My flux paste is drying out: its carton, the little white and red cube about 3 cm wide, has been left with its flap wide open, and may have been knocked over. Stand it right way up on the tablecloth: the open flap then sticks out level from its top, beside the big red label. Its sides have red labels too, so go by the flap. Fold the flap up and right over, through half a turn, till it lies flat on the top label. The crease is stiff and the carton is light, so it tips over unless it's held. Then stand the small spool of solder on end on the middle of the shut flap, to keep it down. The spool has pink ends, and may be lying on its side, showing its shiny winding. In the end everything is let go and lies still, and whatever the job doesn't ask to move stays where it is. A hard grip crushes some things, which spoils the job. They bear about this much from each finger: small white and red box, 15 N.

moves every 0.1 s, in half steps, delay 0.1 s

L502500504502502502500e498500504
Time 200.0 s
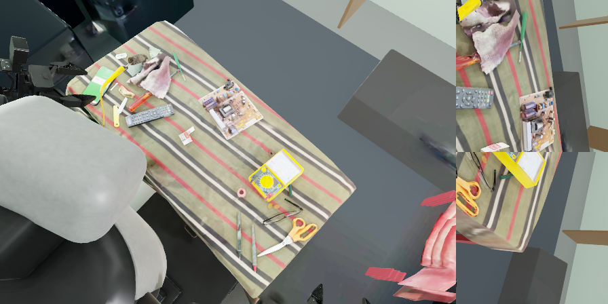C569 R562684237526557578595498469093e465666175 L397687375574558533543496410092e349666273

L511500518508506508500e493500518
L526500539515510515500e486500537
L543498556523516523500e481500557
L557494567531524531500e477498575
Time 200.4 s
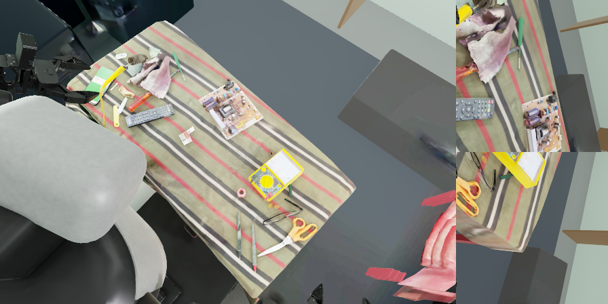C569 R562684237526557578595498469093e465666175 L401687383570562535537510408092e347666279

L574488575540530536500e474492589
L590480580548536540500e473484599
L604474575554542544500e473474609
L617470567560546547500e475464615
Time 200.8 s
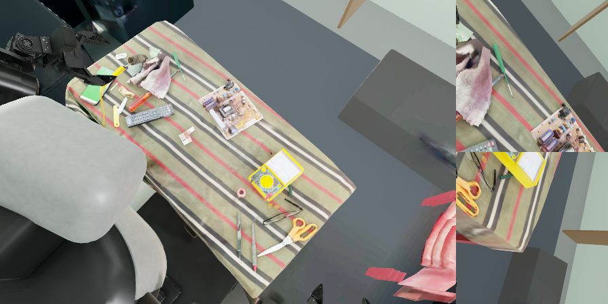C569 R562684237526557578595498469093e465666175 L416683400559568543508549413092e342662298

L628466550566552549500e479452617
L633470528568558549500e483440617
L631482508570562551500e487428613
L621498486569566553500e493418608
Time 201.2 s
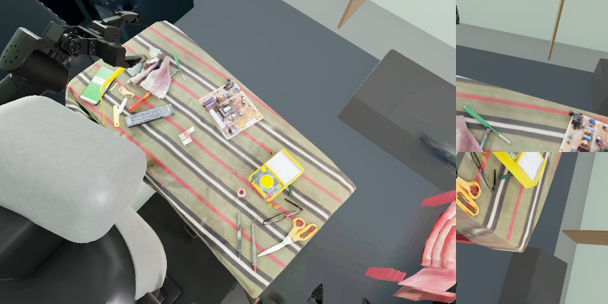C569 R562684237526557578595498469093e465666175 L442675408555562556458579455092e339651320

L606520465567568555500e497408600
L580542454563570555500e500402588
L547566444555570558500e503398574
L510582448549566558500e507398562
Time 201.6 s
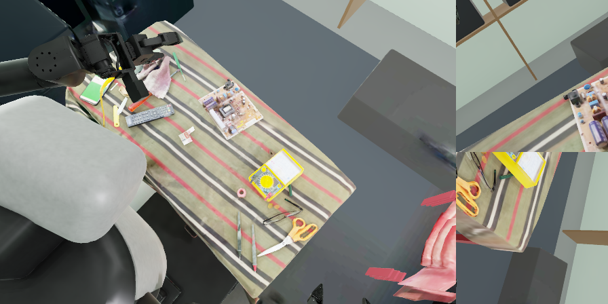C569 R562684237526557578595498469093e465666175 L459680400560558555423561521092e338633338

L478590453541560558500e508400550
L448594464533554557500e510404538
L429584477528548551500e509412528
L415574488522538547500e509422518
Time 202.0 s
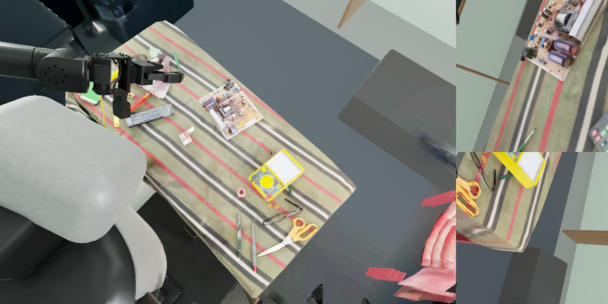C569 R562684237526557578595498469093e465666175 L453697392558567547425520564092e340614346

L416560496516528539500e506438510
L434542499509522528500e506454508
L456526502505512518500e504472504
L478510503502504508500e502490502
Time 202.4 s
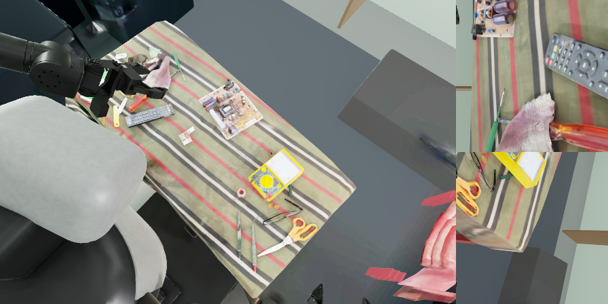C569 R562684237526557578595498469093e465666175 L439706391550574544435499576092e341604348

L494502500
hold
hold
hold
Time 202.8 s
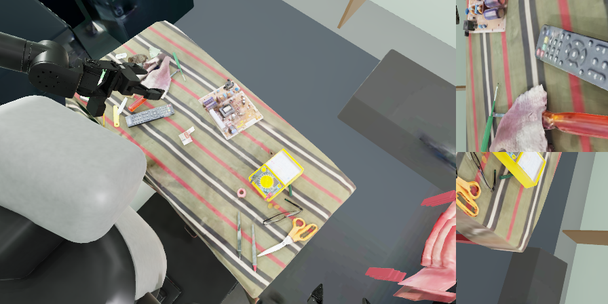C569 R562684237526557578595498469093e465666175 L439707392550574544435498576092e340604348

hold
L504498502e500504500
L514494501502506496500e498508498
L530490499504514490500e494514496
L540488494505520486500e494522494
L551484488505526484500e494528494
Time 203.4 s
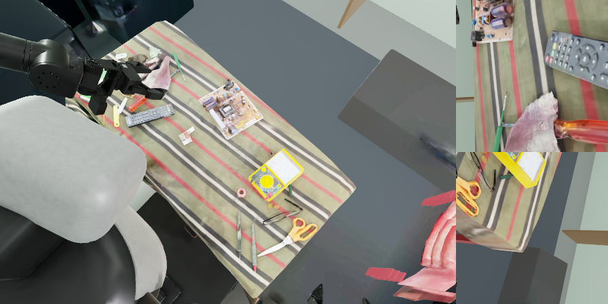C569 R562684237526557578595498469093e465666175 L444704391559570541443500582092e340606348

L561484479505532482500e496534496
L569484467507540482500e500538498
L572486451507546484500e506540502
L573488437509552486500e512542505
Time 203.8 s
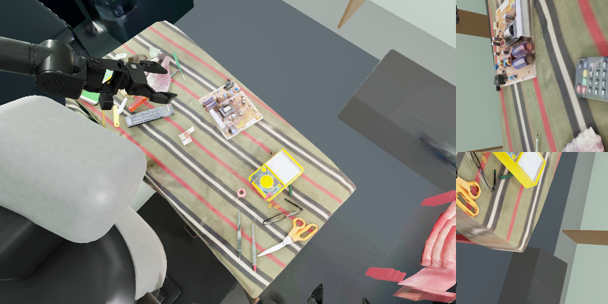C569 R562684237526557578595498469093e465666175 L458701383577560524470501595092e340613348

L568494423510558490500e521540511
L560502411512564493500e529536517
L548512408514568499500e537530522
L530522409516568505500e543524526
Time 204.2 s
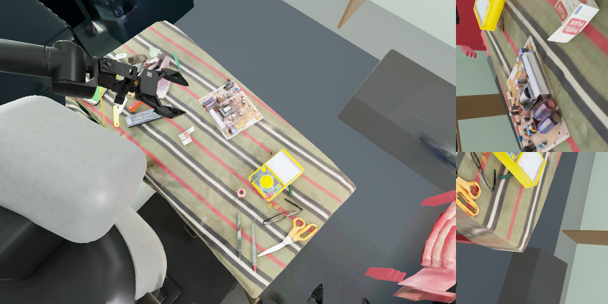C569 R562684237526557578595498469093e465666175 L470701364582556490517493598092e345620350

L512530419519568511500e545516528
L493538432519566517500e549508530
L478542455521562521500e549500530
L467542476523556525500e545494528
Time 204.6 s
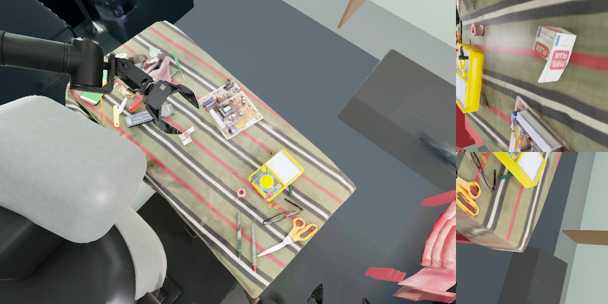C569 R562684237526557578595498469093e465666175 L468709349563568462562485577092e354622355

L460538496523548525500e541490524
L458532508523540523500e535486520
L459526518519532521500e529486517
L469516517515522517500e523488513
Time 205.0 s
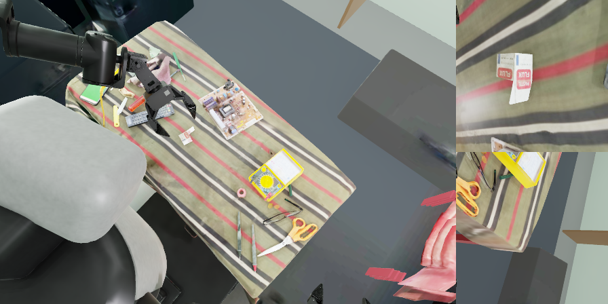C569 R562684237526557578595498469093e465666175 L459716350537583459585488552092e360620359

L483508515508512510500e514492507
L494504506502504504500e506498504
hold
hold
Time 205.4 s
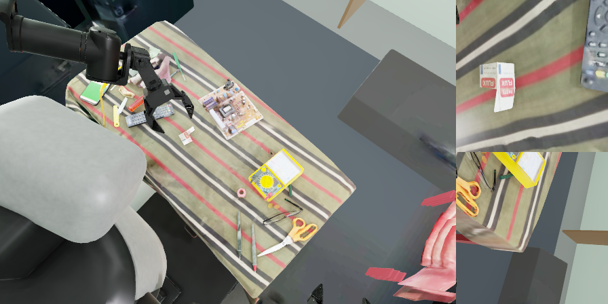C569 R562684237526557578595498469093e465666175 L457717352532586460587490547092e363619360

hold
hold
L504512498500500500482
L504522498500500498482
L504522498500500498485
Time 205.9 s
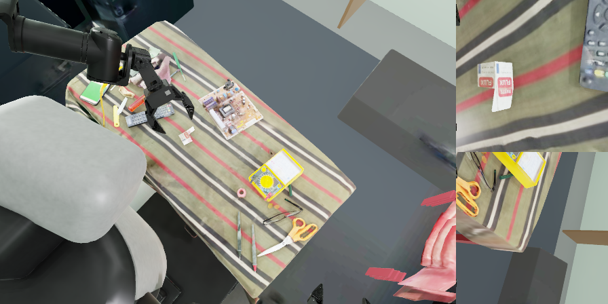C569 R562684237526557578595498469093e465666175 L457719351532586460587489547081e363620361

L502522498500498498476
L504520496500498498481
L502522496500500500486
L502516496500500500494
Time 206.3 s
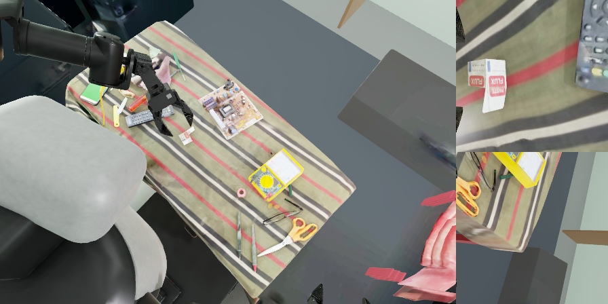C569 R562684237526557578595498469093e465666175 L458723351533586461587488548059e365621361

L504514496500500498493
L502514496500500498494
L502516494500500500495
L504514494
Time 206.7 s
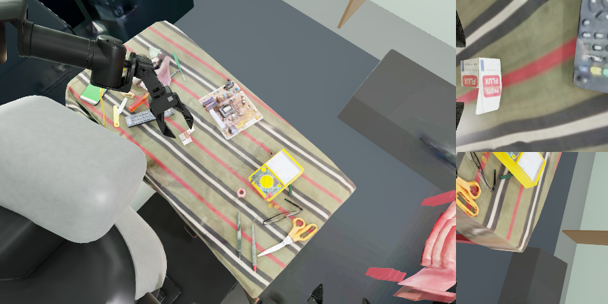C569 R562684237526557578595498469093e465666175 L459725351534585461587488548053e366622361

L504512496
L502510498
L502510496e510494506
L502510496e510492506
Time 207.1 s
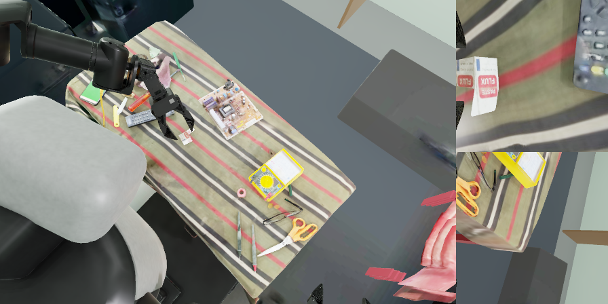C569 R562684237526557578595498469093e465666175 L459727350534585461587488548052e367623361

L502506498
L502506498
L504504496
L504506496
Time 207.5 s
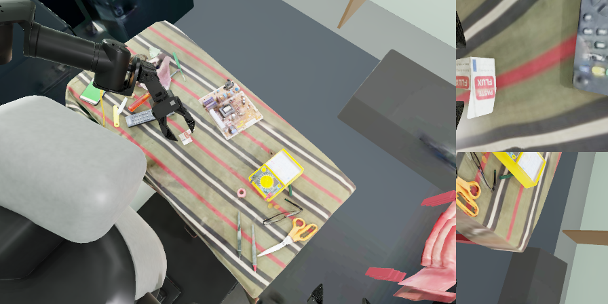C569 R562684237526557578595498469093e465666175 L460728349534586461587488548052e369623362

L502508496
L502508496498500500491
L502508496498500500491
L502506496500500500492
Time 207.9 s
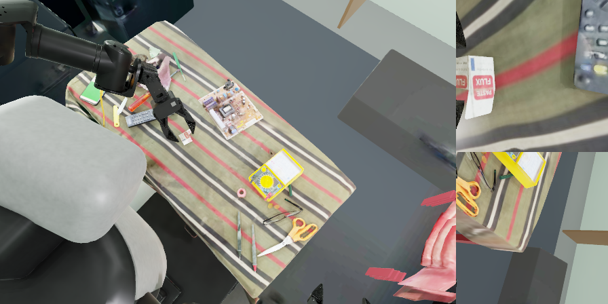C569 R562684237526557578595498469093e465666175 L460730349534585460587488548046e370623362

L502506496
L502506494
L502504496
hold
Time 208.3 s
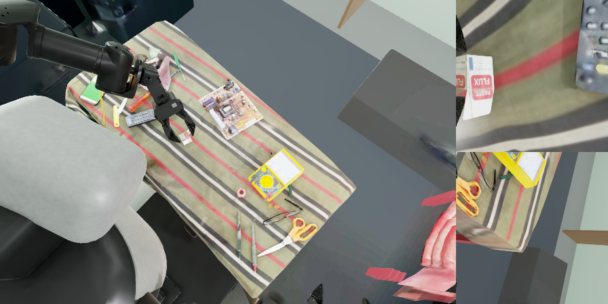C569 R562684237526557578595498469093e465666175 L460730348534585461587488548043e370624362

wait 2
L500502498500498500495
L500502498500498500495
L498500496498500500494
L498500498498500500494
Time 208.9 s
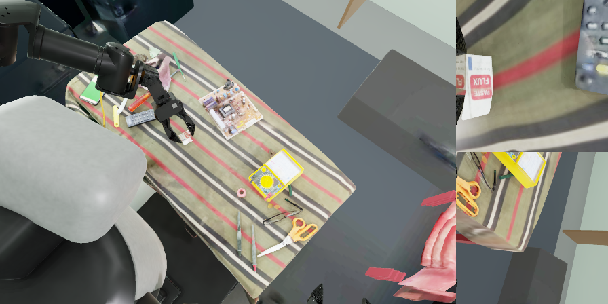C569 R562684237526557578595498469093e465666175 L461730348534585461587488548038e370624362

L498500500500500500494
L500500498500500500494
L500500498500500500494
L500500500500500500494
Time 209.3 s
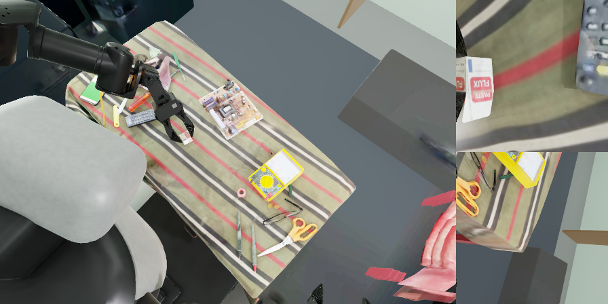C569 R562684237526557578595498469093e465666175 L461731348534585461587488548031e370624362

L500500500500500500494
L500500498500500500495
L500500498500500500495
L500482500500500500507
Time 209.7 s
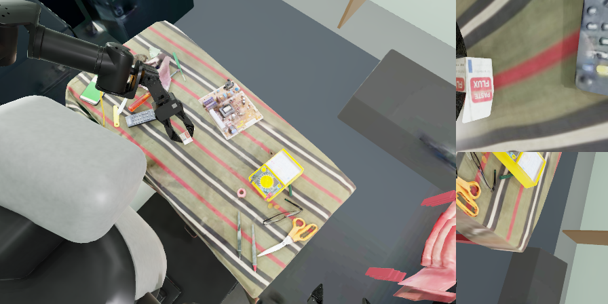C569 R562684237526557578595498469093e465666175 L461731348534585461587488548031e370623362

L500466500
L500454502
L502452502
L502470502
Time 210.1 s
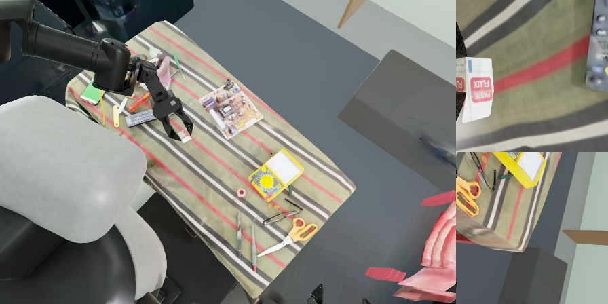C569 R562684237526557578595498469093e465666175 L460724348533586461587488548031e368621362

L504486502
L500496500
hold
hold
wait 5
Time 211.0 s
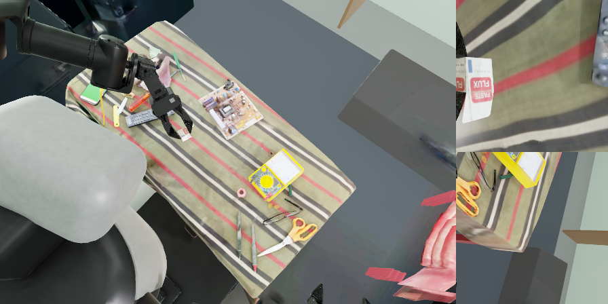C569 R562684237526557578595498469093e465666175 L460722348534585461587488548031e366620362

hold
L504498496498498498500e500502500
L515494485492494494500e498506498
L529486471484486491500e494514494
L540480458477478489500e490520492
L548472452471472485500e485524489
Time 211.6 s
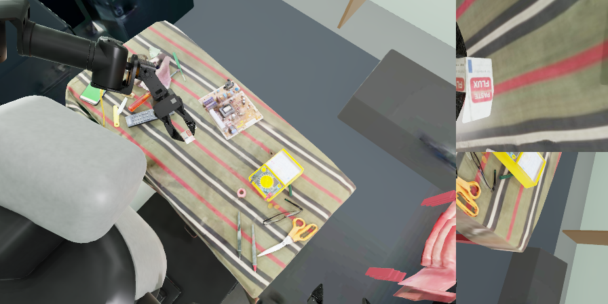C569 R562684237526557578595498469093e465666175 L466719343543579456581489558031e365623361

L554464451465466484500e483526487
L556458461459458484500e479528483
L555454471457454486500e477528481
L547456486455450488500e473528479
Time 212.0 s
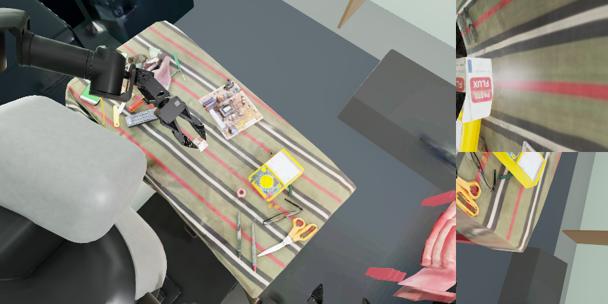C569 R562684237526557578595498469093e465666175 L478710335565559452559500581031e362628358

L542458500454446492500e469526475
L531464515454444496500e467524474
L519472527454444500500e467520474
L506486534454446506500e467516474
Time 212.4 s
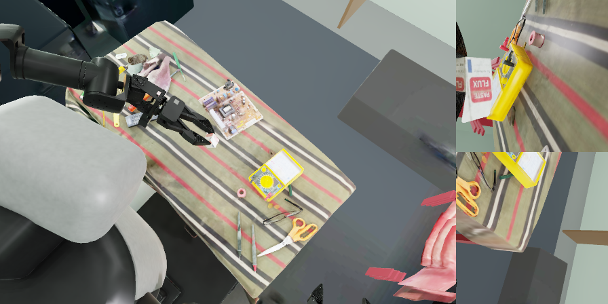C569 R562684237526557578595498469093e465666175 L485701338584542466523529593031e356632353

L494496538456448508500e467512476
L486504537458452510500e469508475
L478514533461456514500e471504477
L473518527465462516500e473502479
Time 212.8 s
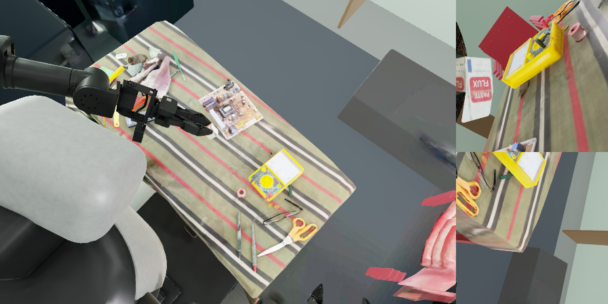C569 R562684237526557578595498469093e465666175 L483702346590541484488558581031e350634348

L469520521469468515500e475500481
L471520515473472513500e479498485
L474518509476478511500e483498489
L480514505482486509500e488498491
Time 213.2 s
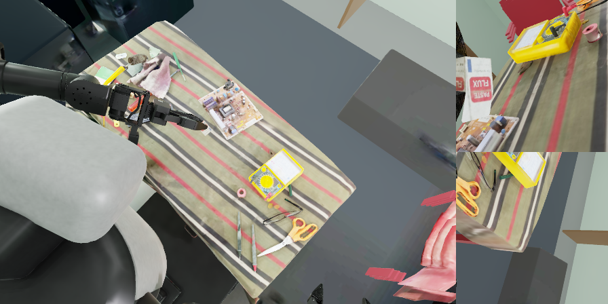C569 R562684237526557578595498469093e465666175 L478705350588547493467571563031e346634345

L486510505490492506500e492498494
L494506502e496500498
L496504498
hold
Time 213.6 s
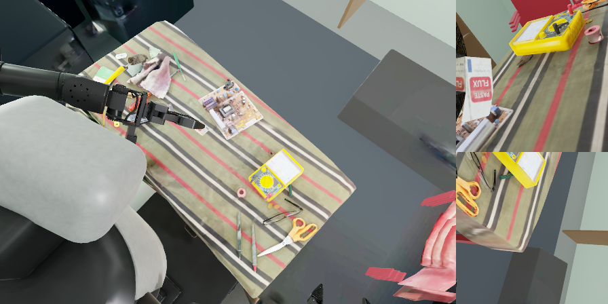C569 R562684237526557578595498469093e465666175 L477706350587549494463572559031e344633344

hold
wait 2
L502500502498498498500e500504498
L512496503494492496500e502514494
L526490509484484495500e505528488
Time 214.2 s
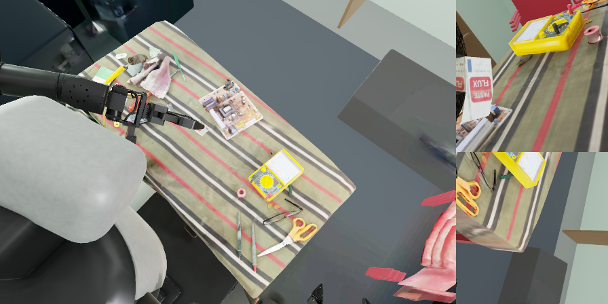C569 R562684237526557578595498469093e465666175 L477706351588548495463574556031e345635344

L535486510474476493500e507540482
L539486518468468491500e509550474
L535490524458462492500e508560464
L529498529450456492500e508564454
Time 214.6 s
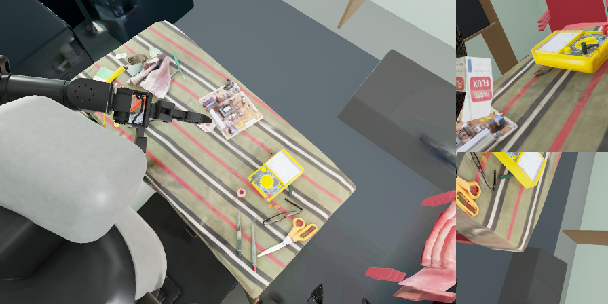C569 R562684237526557578595498469093e465666175 L484704354590544503457586528031e346644338

L518506535444452493500e507566444
L501520530436452495500e505566432
L485534529430450495500e504564422
L471544525426450497500e502558414
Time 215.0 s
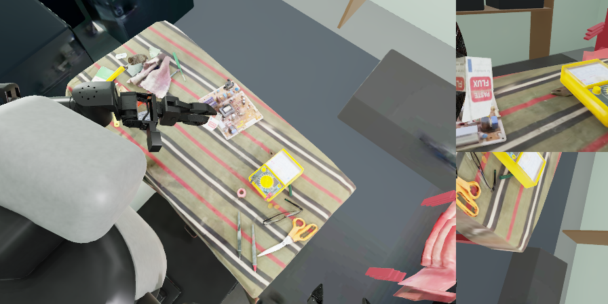C569 R562684237526557578595498469093e465666175 L485707360588545514459587472031e347656326

L457554512424454498500e502552408
L446558502424456496500e502542404
L438562491424458496500e499534402
L435556483426460495500e502524404
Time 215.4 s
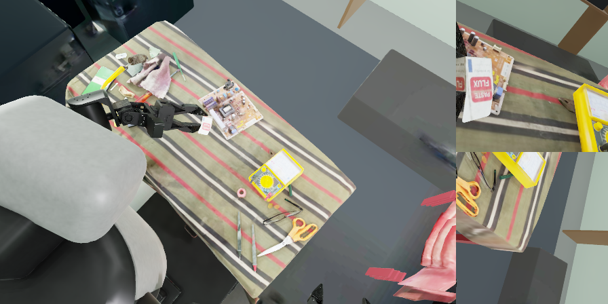C569 R562684237526557578595498469093e465666175 L475719359585552513478556420031e347665308

L435548477432464493500e502516408
L439538473442468491500e500510416
L443532475449472490500e501504426
L453526476458478492500e503502440
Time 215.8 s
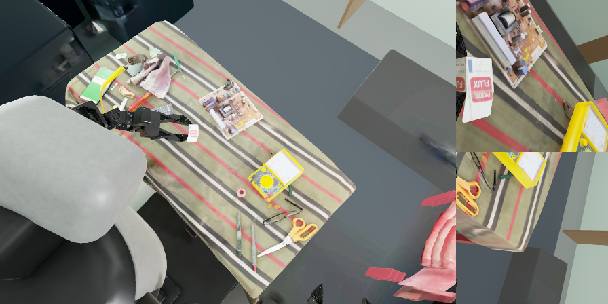C569 R562684237526557578595498469093e465666175 L463726353586551508500516401031e347667292

L463518484470484495500e504500456
L478510491484490497500e503500474
L492502496494496498500e501500488
hold
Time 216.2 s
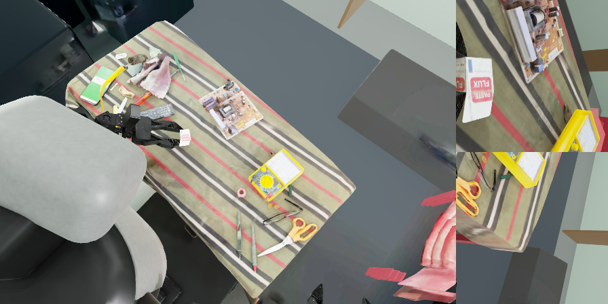C569 R562684237526557578595498469093e465666175 L458729350586550507507502400031e347667285

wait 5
L500504500
L500508500
L500512500
L500512500
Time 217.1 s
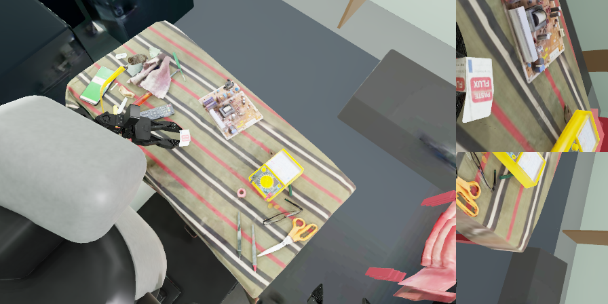C569 R562684237526557578595498469093e465666175 L458730350586550507507502400031e348667285

L500510500
L500508500
L502508500
L502510500
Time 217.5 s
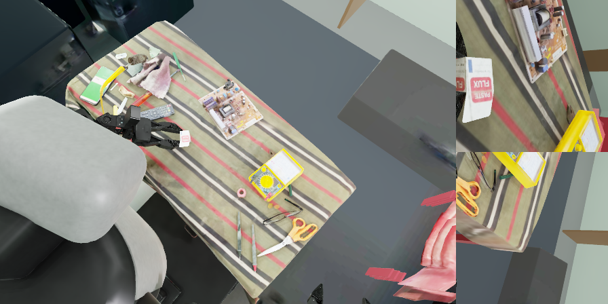C569 R562684237526557578595498469093e465666175 L458731350586550507507502400031e348668285

L502508500
L500506500e494496508
L500506500e494496510
L500508500
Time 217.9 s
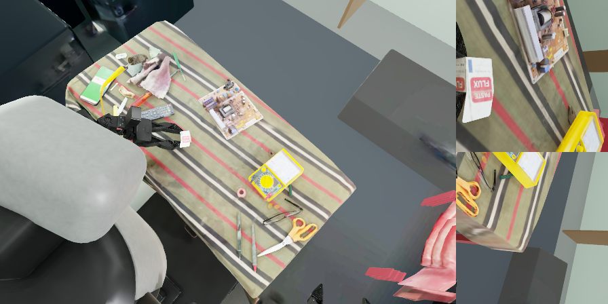C569 R562684237526557578595498469093e465666175 L458732351586550507507502400031e348668286

L500510498
L500508500
L500510500
L500506502
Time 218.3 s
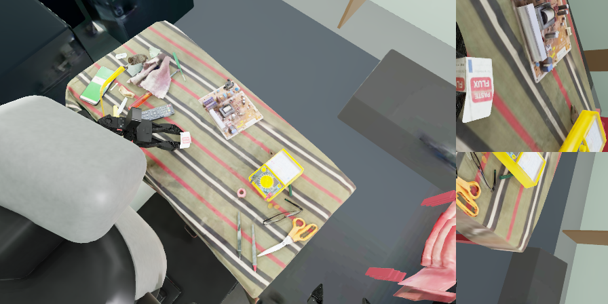C569 R562684237526557578595498469093e465666175 L458734350586550507507502400031e348668287

hold
hold
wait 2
R500500506e502502502
R499504520502496502500e506504506
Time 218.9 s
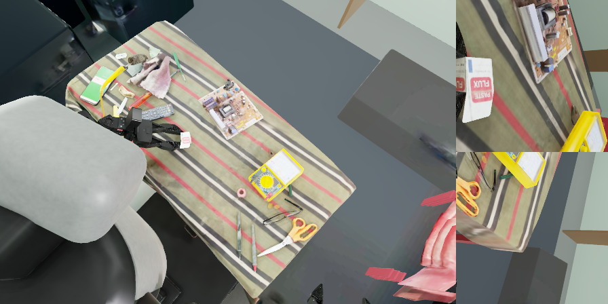C569 R562684238526557578595499469093e465667175 L458734350586550507507502400031e348668287

R498506544506494502500e512508509
R495510566510490504500e517512515
R488512589512486503500e523518523
R483512609514482503500e529520529
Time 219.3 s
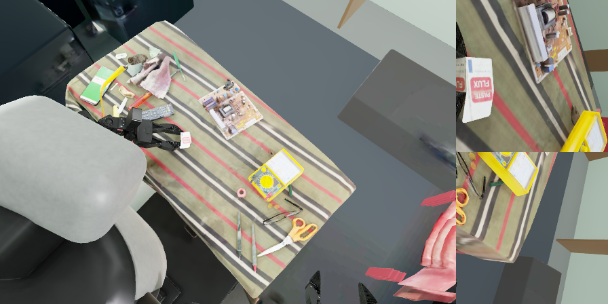C569 R561686249520553583597502475093e469669178 L458734350586550507507502400031e348668287

R474512627516480505500e536522532
R464510640516476507500e542522536
R451506652514474507500e546522540
R439504659514472505500e548520544
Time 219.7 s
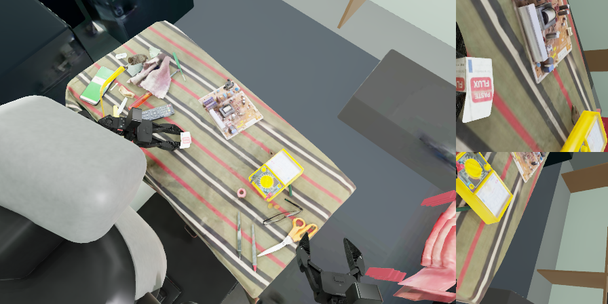C569 R555688276505544590599508490093e476673185 L458734350586550507507502400031e348668287

R423502664512468505500e548518548
R407502662510466504500e550516550
R393500657508464502500e550512552
R379504646506462502500e550508552
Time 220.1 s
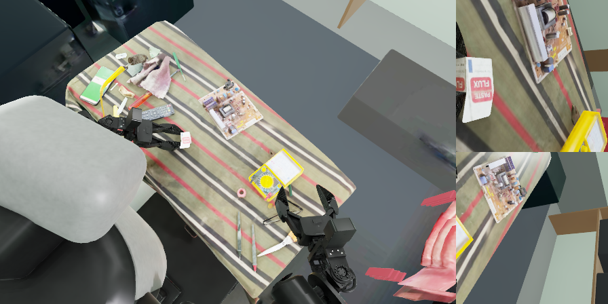C569 R537689308484537591599511513093e485676194 L458734350586550507507502400031e348668287

R370508634502462500500e550506552
R359514619500464496500e548502550
R355522601498464494500e546498548
R351530579494464492500e544496546
